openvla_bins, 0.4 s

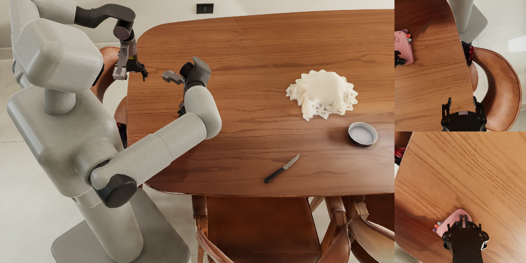R -43 -62 1439, -12 51 85, 74 -53 42, 7. L -259 -226 1468, 0 59 81, -99 -9 6, 70. Camera 1162, 0 -59 -81

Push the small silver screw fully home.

129 124 121 122 132 124 24 128 128 128 128 128 128 254
